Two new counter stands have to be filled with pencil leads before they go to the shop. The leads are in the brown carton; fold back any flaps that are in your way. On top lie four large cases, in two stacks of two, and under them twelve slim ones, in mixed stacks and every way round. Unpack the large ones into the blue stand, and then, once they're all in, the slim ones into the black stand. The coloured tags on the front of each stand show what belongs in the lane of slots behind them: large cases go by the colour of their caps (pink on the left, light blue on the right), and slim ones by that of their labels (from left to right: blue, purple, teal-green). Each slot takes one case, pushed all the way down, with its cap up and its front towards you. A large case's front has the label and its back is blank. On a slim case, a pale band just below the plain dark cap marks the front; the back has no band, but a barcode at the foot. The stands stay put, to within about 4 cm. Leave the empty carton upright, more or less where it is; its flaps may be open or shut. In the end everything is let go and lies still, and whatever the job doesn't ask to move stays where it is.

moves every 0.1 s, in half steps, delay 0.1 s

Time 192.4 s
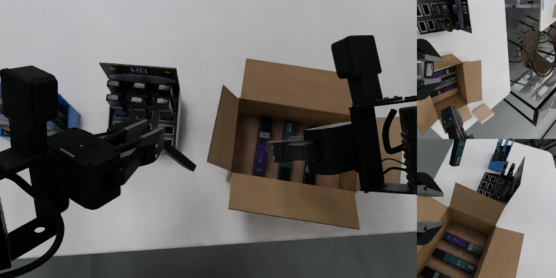C576 R527649283453587517587543524035e613593221 L482629283555564554583465457023e385589203

R518524514497520477500 L500506502503476523490
R517524510495520477500 L500510502503476523490
R517524510495520477500 L500514504503476523490
R517526512495520475500 L500520502503478523490
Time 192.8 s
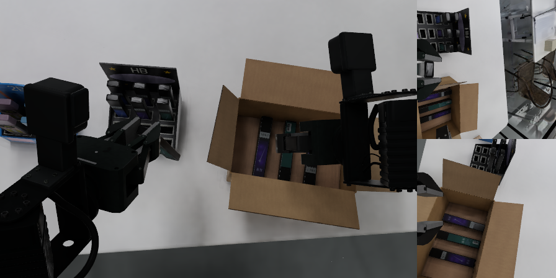C576 R532654286472594521596527508035e610594223 L480631285530570564595482475023e389592208

R518526514495520475500 L500522504505476523490
R516524514495520477500 L500534504504478521490
R518526514495522477500 L504546502502482516490
R513530510496516481500 L501562508501490510490
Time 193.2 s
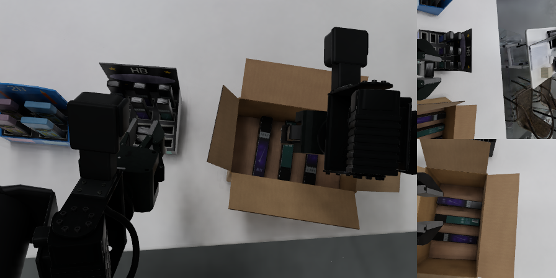C576 R537659290493598520599509491035e606596226 L479637287508570571600498491023e395598213

R507534505497510488500 L503572506
R508534503497508490500 L499570506498498502490
R504522498497504494500 L502544502
R500524498 L504536502
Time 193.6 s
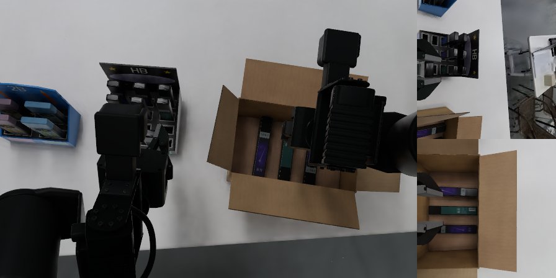C576 R539664291502598519599501485035e602597228 L479648288505571570600500493023e398603214

R500530500e497494506 L501536506
R500534496e497492506 L502540502
R502522500 L502532502
R500518500500502498500 L502526502
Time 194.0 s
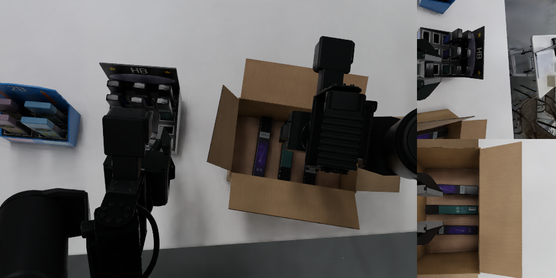C576 R539670291502598519599501485035e601597228 L479654289506571571600500493023e399605213

R498516498 L502522502
R498516496 L502520500
R498516498 L502518500
R498516498 L502518500
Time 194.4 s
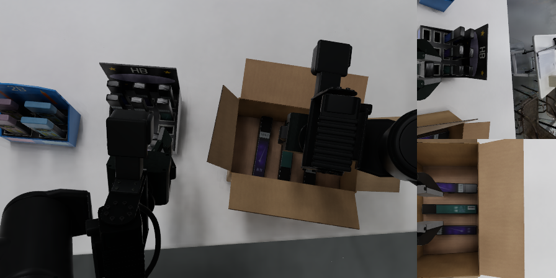C576 R539672291503598519599501484035e601598228 L479658289505571571600500493023e400606213

R498516496 L502518502
R500510498e498494504 L502514500
R498504498e500492504 L502506498
L504504498
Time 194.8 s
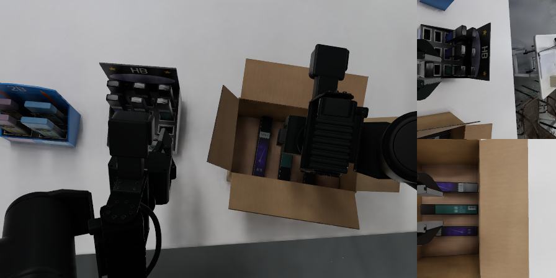C576 R539674291503598519599500484035e600598229 L479659290505571570600500493023e400607213

L504504500
L502504500
hold
hold
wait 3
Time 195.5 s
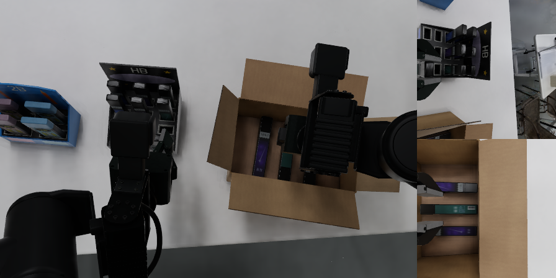C576 R539674291503598519599500484035e600597229 L479660290506571570600500492023e401607213

R500508500 L502500504
R500512500 L501500510
R502516502 L500500514
R502516504 L500500514
R502516502 L500498514
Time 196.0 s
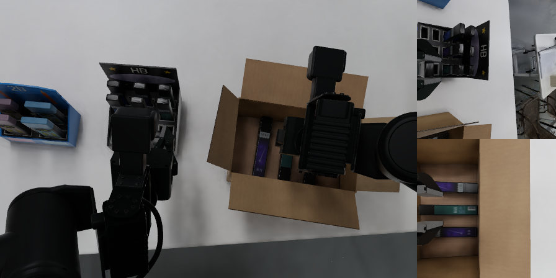C576 R538677291502598519599501484035e600598229 L480660292506571570600500492023e401607214

R502516502 L500498514
R504516502 L500498514
R502516502 L502498516
R502516500 L502496516
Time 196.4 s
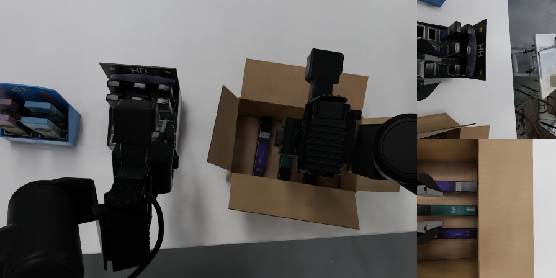C576 R538679291502598519599501484035e599599229 L480661294506571570600500492023e402607215

R502516500 L500496516500498500490
R504516502 L500496516
R502516502 L500498514
R502516502 L500498514
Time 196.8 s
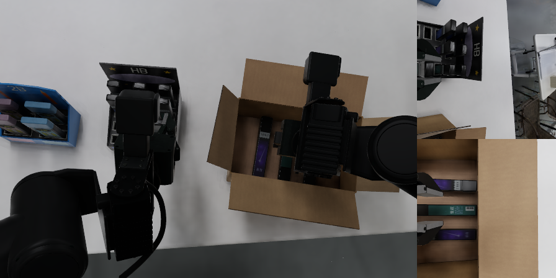C576 R538682291502598519599501484035e598600229 L480661297505571570600500493023e404607216

R502516502 L500498516
R502516500 L500496516
R502516500 L500498514
R502516502 L500500514
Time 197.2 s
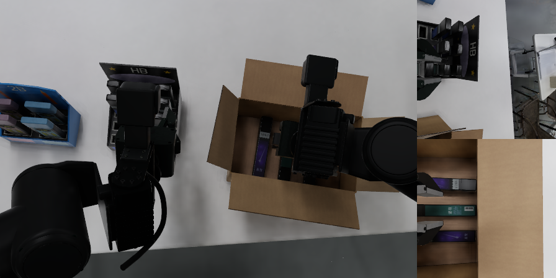C576 R538685292502598519599501484035e597601229 L480661300505571570600500493023e405607217

R502514502 L500500514
R502516500 L499504510
R504516500 L499506508
R504516502 L499510506
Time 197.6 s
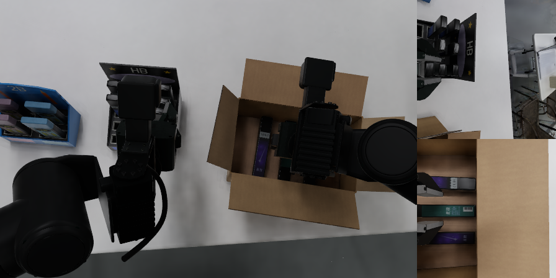C576 R538688292502598519599501484035e596602229 L480662302505571570600500493023e406607218

R502516502 L502512502
R502516500 L500514500
R502516500 L500514498
R502516500 L500514500
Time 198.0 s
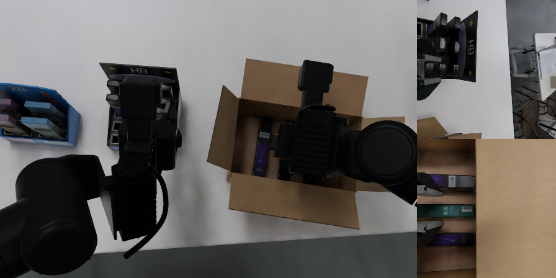C576 R538691292502598519599501484035e595603229 L480665302505571570600500493023e406608218

R502516500 L500514500
R502516500 L498512500
R504516500 L500514498
R502516500 L500514500
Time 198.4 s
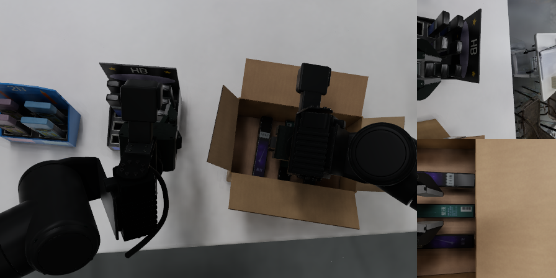C576 R538694292502598519599501484035e593604229 L480667302505571570600500493023e407609218

R502516500 L500514500
R502516500 L500512500
R504516500 L500514498
R504516500 L500514498
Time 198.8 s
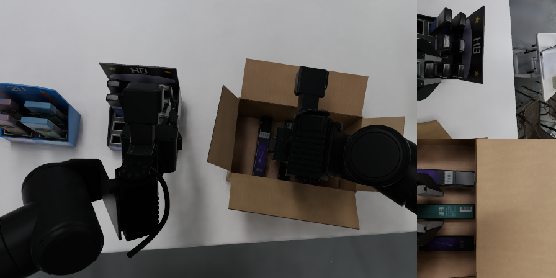C576 R538696292502598518599501484035e592605229 L480670302505571570600500493023e408610218

R502510500500502498475 L500508500500498500514
R502504502500502498475 L500502500500498500508
R502502502500500500484 L498500500500500500505
R504502502500500500488
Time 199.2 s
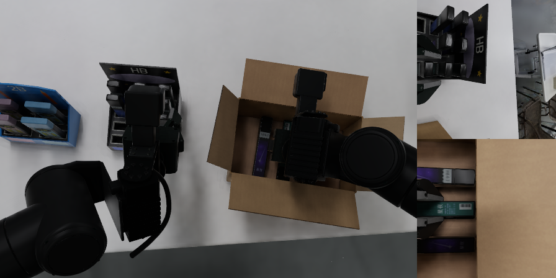C576 R538698292503598518599500484022e592605229 L481671302505571570600499494031e408611217

R504500500500500500488
R504500500500500500488
hold
hold
hold
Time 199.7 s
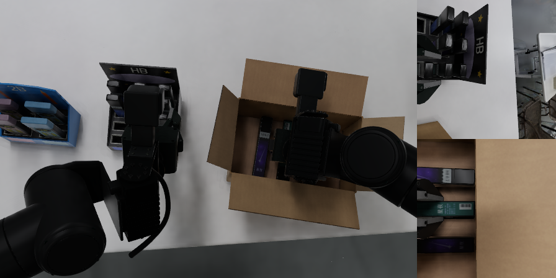C576 R538698292503598518599500484022e593605229 L480671302505571570600500494030e407610217

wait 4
R500472500 L499466490
R500444500 L499432478
R493412505 L501410474504500500500
R493398505 L504410470506502501500
R493402507 L507438473509506505511
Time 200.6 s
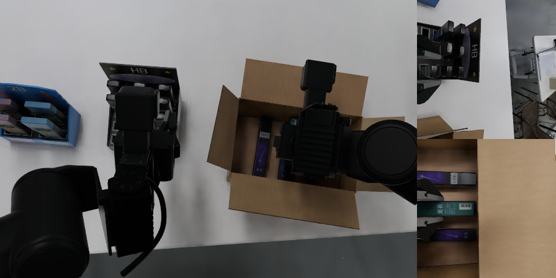C576 R540684291504598517599499483022e597601229 L480656296504570571600501493030e403607216

R493414507 L507464479513510510511
R493424505 L507480479511510509508
R492424503 L507488479515510512500
R490422503502500504490 L509492477518512514500
